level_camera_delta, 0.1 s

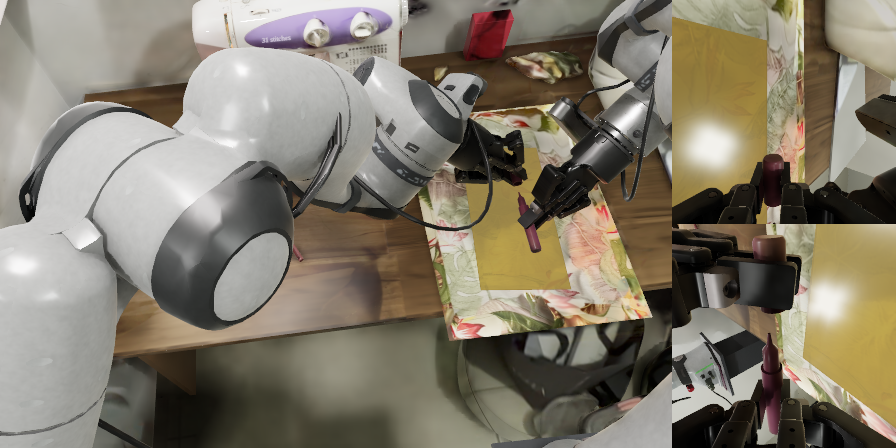R 285 758 413, -65 61 -45, 66 75 5, 16. L 278 766 506, 76 64 -3, 65 -76 4, 16. Camera 873, -3 88 48, 100 3 0

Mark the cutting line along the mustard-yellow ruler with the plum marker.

R497504509501502503484 L495501494499499500484
